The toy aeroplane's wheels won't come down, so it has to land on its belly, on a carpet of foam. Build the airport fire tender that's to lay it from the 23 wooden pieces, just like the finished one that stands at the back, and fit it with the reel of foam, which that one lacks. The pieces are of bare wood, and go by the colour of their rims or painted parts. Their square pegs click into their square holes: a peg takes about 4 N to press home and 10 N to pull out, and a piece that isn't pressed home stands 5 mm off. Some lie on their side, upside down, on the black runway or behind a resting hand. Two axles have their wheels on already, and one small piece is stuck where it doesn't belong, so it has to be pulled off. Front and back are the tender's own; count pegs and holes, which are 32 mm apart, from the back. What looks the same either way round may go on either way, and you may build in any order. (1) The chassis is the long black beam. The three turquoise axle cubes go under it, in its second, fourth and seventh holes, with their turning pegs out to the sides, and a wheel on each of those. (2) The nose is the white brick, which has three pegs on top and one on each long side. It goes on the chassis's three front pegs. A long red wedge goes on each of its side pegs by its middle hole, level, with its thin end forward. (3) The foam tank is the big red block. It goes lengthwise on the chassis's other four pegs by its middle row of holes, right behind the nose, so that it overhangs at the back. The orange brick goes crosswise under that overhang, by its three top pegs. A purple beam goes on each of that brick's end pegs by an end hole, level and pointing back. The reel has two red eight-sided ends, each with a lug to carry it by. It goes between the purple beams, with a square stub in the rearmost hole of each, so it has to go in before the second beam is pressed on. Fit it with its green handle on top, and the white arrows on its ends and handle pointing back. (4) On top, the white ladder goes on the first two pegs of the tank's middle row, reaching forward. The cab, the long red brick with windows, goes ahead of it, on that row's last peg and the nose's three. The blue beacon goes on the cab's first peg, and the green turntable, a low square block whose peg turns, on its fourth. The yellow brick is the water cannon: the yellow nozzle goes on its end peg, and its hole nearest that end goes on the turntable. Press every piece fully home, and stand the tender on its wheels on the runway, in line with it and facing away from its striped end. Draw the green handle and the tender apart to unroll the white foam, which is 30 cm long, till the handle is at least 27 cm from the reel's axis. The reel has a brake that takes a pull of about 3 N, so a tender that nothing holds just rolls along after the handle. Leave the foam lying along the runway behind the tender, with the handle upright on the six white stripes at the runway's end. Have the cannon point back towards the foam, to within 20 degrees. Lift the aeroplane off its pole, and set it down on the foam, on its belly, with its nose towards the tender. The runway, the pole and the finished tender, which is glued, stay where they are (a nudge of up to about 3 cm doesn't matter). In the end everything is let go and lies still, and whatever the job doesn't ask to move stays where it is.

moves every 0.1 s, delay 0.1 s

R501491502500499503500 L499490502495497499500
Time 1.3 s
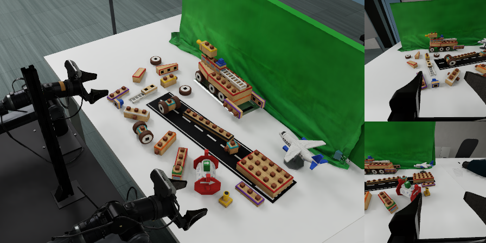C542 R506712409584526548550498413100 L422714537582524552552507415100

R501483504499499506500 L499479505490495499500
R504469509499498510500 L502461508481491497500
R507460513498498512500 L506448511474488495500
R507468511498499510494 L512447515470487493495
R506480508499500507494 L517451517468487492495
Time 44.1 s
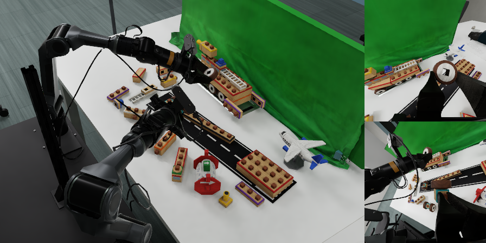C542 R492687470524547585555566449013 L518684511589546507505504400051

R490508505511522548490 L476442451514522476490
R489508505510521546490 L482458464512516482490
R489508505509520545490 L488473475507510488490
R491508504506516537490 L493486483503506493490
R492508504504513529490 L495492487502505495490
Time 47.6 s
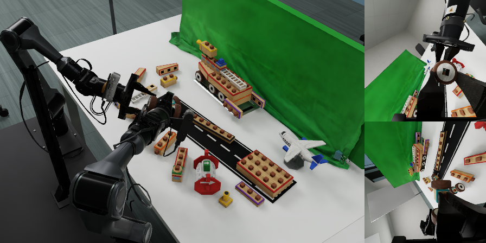C542 R486690472518550585464584459013 L474687476592506461470573439051

L502501498
L502500498
L502500498
hold
hold
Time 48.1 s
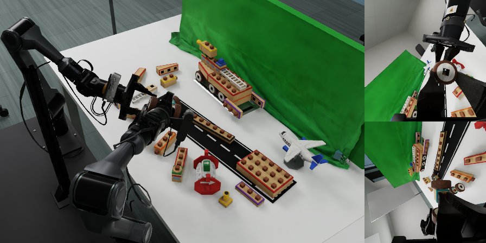C542 R486690472518550585464584459013 L474687475592505461469572438051

hold
hold
L498501502502499500490
L496501505503499500490
L494502506505498499490
L497503506504498500490
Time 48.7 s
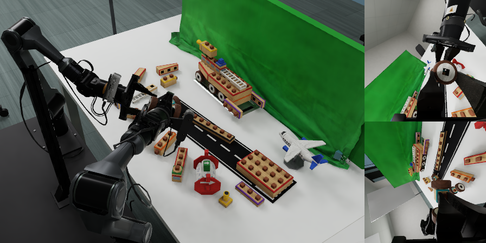C542 R486690472518550585464584459013 L474687475592505461470573439051

L501506504503499501490
L502506503
L502506502
L502505501
L501503501
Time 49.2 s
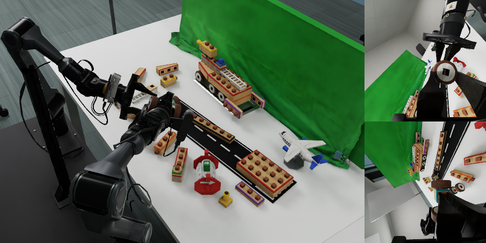C542 R486690472518550585464584459013 L474688476592505462471575440051

L500502501
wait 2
L499501501500499501490
L498501501
L500502502
L503503502
L504504501
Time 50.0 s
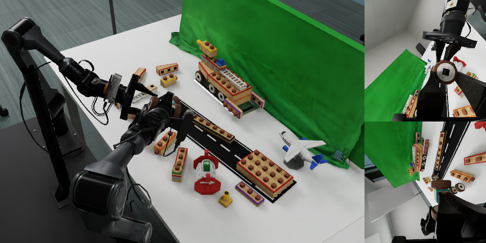C542 R486690472518550585464584459013 L475688477592506462471574440051

L504504501
L503501500
L502498500
L501497499
L501496499
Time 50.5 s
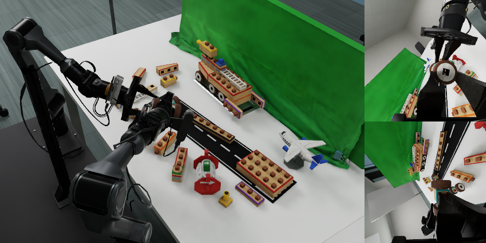C542 R486690472518550585464584459013 L476690477593508463470574440051

L501496499
L501497500
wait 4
L497499500
L494497499500499500490
L493496499
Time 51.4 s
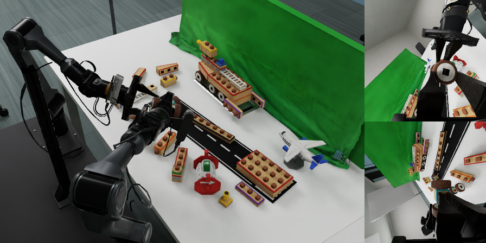C542 R486690472518550585464584459013 L476689477593507463471574440051

L496498500
L500503500
L501505500
L502505500
L501504500
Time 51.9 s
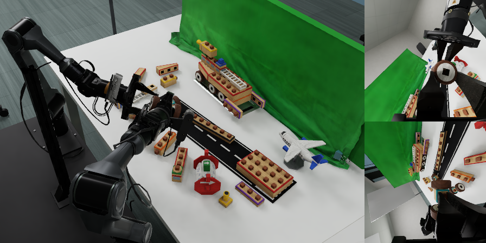C542 R486690472518550585464584459013 L476688477593506464472574439051

L500503499
L500501499
hold
L501502500
L503502500
L503502500
L503501500
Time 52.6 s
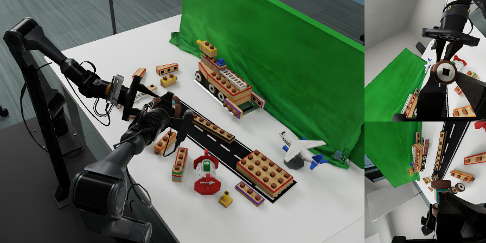C542 R486690472518550585464584459013 L476690477593507464471574440051

L503501500
L502501500
hold
hold
hold
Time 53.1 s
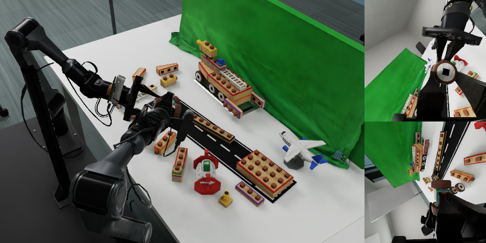C542 R486690472518550585464584459013 L477690477593507464471575440051

hold
R499499500 L503503500
R497497500 L506505501500499501490
R496496501501499500490 L506507502
R494495501 L506509503501499503490
R492493502 L506510505501498503490
R490492502503498501490 L506512506501498504490
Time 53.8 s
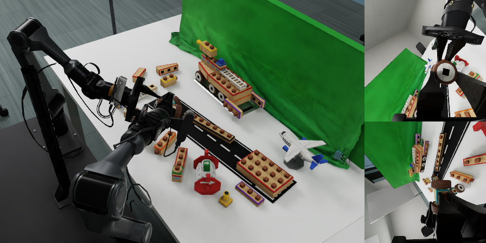C542 R487691472519550584463583459013 L479691477593506463471575440051

R488491503503497501490 L505514506501497505490
R489490503503498502490 L504513506501497505490
R488490503503498502490 L504513506501497505490
R488490503503497502490 L504513506501497505490
R489490503503497501490 L504513506501497505490
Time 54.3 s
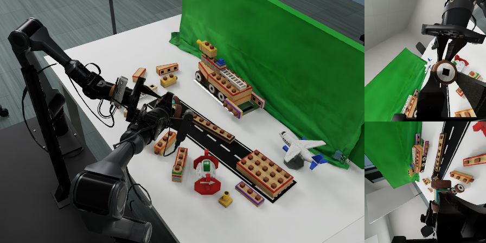C542 R486691472519550584464583458013 L479691477593506463471574440051

R489490503503497501490 L504513506501497505490
R488490503503497502490 L504513506501497505490
R488490503504497502490 L504513506501497505490
R488490503503497502490 L504513506501497505490
R489491503503497502490 L504514506501497505490
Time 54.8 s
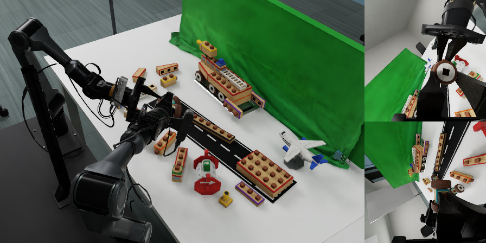C542 R486691472519550584464584458013 L479691477593506463471574440051

R488491503504498502490 L504513506501497505490
R488491503503498502490 L504513506501497505490
R488491503503498502490 L504513506501497505490
R489490503504497502490 L504513506501497505490
R488490503504497502490 L504513506501497505490
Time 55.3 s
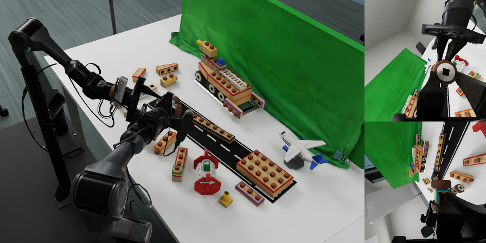C542 R486691472519550584464583458013 L479691477593506463471574440051

R488490503503497501490 L504513506501497505490
R488491503503497502490 L504513506501497505490
R488491503503497502490 L504513506501497505490
R488491503503497502490 L504513506501497505490
R488491503504497502490 L504513506501497505490
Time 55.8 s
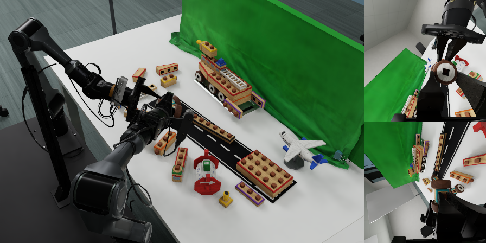C542 R486691472519550584464584458013 L479691477593506463471574440051

R488491503504497502490 L504513506501497505490
R489490503504497502490 L504513506501497505490
R489489504504498502490 L504512506501497505490
R487488504505498502490 L505514507501497506490
R486487504505497503490 L505516507502497506490
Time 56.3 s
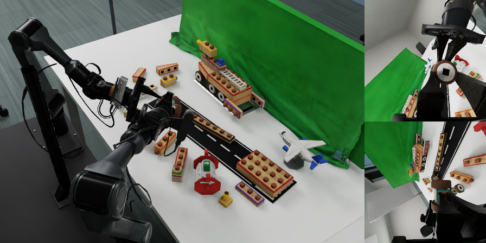C542 R486691472519550584465584458013 L479691477593506463471574440051

R486487504505497502490 L505516507501497506490
R486487504505497502490 L505515507502497506490
R486488504505497502490 L505515507502497506490
R486488504505497502490 L505516507502497506490
R486487504505497502490 L505516507502497506490
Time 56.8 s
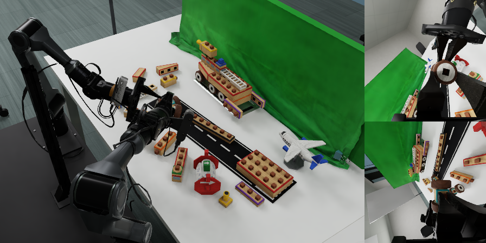C542 R486691472519550584464584458013 L479691477593506463471574440051

R486488504505497502490 L505515507502497506490
R486488504505497502490 L505515507502497506490
R486487504505497502490 L505516507502497506490
R486487504505497502490 L505516507502497506490
R486487504505497502490 L505515507502497506490
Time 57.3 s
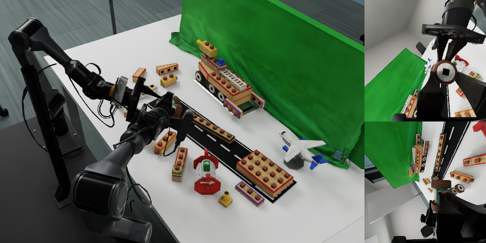C542 R486691472519550584464584458013 L479691477593506463471574440051

R486488504505496502490 L505515507502497506490
R486488504505496502490 L505516507502497506490
R486487504505497502490 L505515507502497506490
R486488504505497502490 L505516507502497506490
R486488504505497502490 L505516507502497506490
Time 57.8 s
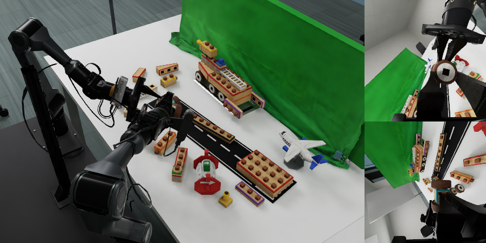C542 R486691472519550584464584458013 L479691477593506463471574440051

R486487504505497502490 L505515507502497506490
R486488504505497502490 L505516507502497506490
R489490503504497502490 L504512506501498505490
R492492503503498501490 L503510504501498504490
R494494502 L502508504501498503490
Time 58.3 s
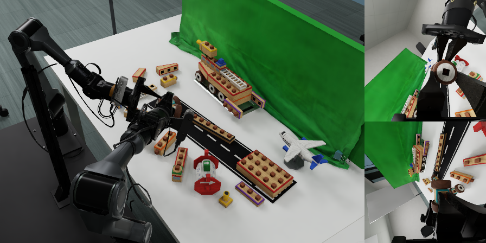C542 R486690472519550584464584458013 L479691477593506463471574439051

R496496501502499501490 L501506503501499502490
R498498501501500500490 L500504502
R500499500 L499502501501500501490
R500500500500501501490 L499501500
hold
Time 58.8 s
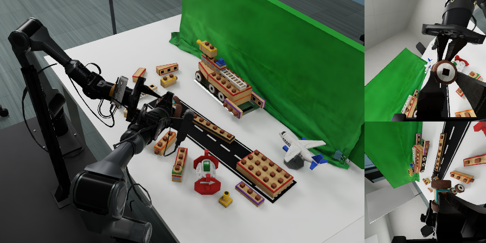C542 R487690472519550584465584458013 L479691477593506463471574439051

hold
R500499500500500500523
R500499500500500500523
R500500500500500500516
hold
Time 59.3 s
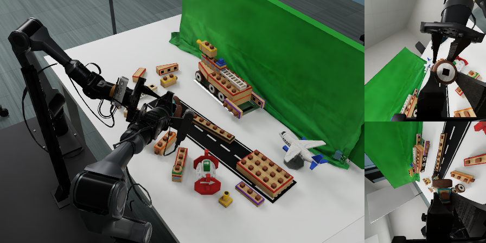C542 R487690472519550584464584459033 L479692477593508463470574440051

L500498501
L500497501
L500497500
L500497500
L500498500
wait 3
R497495490 L503498511499497499490
R493490480 L507498522499494499490
R496484486494496494500 L511498540500488499490
R501482497489491488500 L513498553500485499490
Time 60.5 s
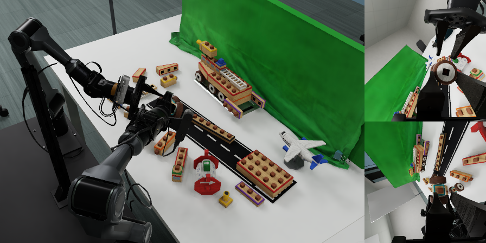C542 R485688469519551584465583457034 L481692484595508470474574438051

R510488522483486481506 L512498564500482499490
R517497542479482477506 L510497571499480499490
R522511553476480476506 L505497573499480499490
R525519556475479475500 L502496574499479499490
R526526554476478475506 L497496574499479499490
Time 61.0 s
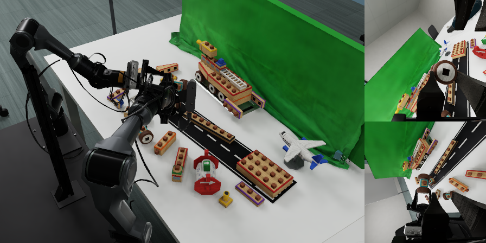C542 R490686483516566574498575434041 L485691510600508495491575434051

R525529553476477476500 L493497573499479499490
R524538551476477477505 L488498571499480499490
R524543549475477478500 L485498568499481499490
R523550544475476479505 L486498554499484499490
R523555540475476480500 L487498541499488499490
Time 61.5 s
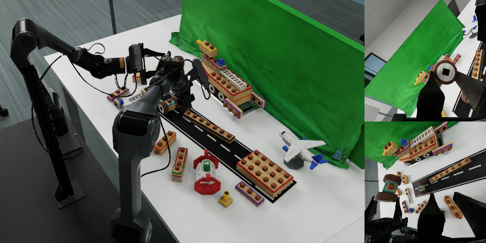C542 R500702506518582554542543420050 L481690540597507524511575434051

R521558533476476481505 L492499523500493499490
R520559528477477483500 L496499511500497499490
R516549519481481487500 L499499504
R512538512485485490500
R507519505491492493500
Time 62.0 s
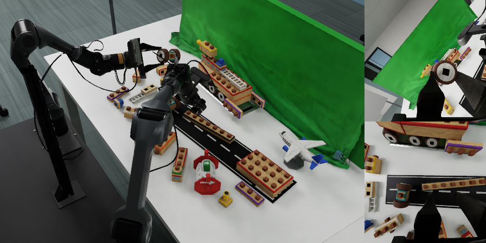C542 R507730520522592532574505433055 L478690548595506532517575436051

R504504502496496496500
R503497500
R502494500
R501496499
R501496499
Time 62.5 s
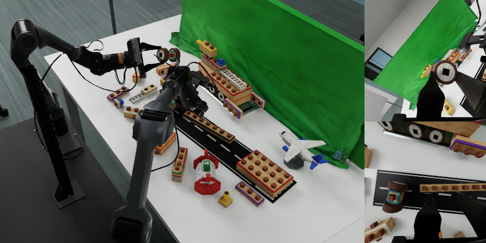C542 R508732520524593529576501435055 L478689548595505531517574436051

R501496499
R501496500
R501497500
R500497500
hold
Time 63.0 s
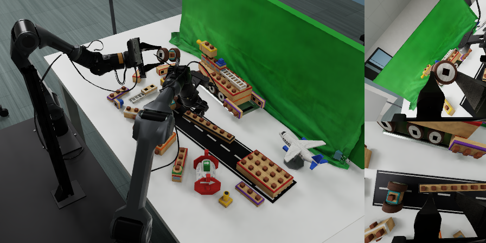C542 R508731520525593529576500435055 L478689548595505531517574435051

hold
R503508502
R505515504
R505519506
R504518505
R504517505
R505515505
